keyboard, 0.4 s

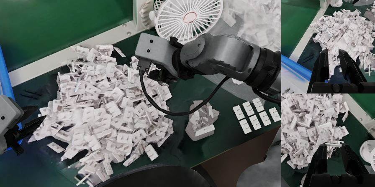R 27 643 221, -50 85 13, 27 1 96, 26. L -207 614 117, 56 62 56, 71 -1 -70, 21. Camera 737, 0 97 25, 100 0 0

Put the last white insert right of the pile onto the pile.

R> a18 r9 s2 q8 x7 L> x1
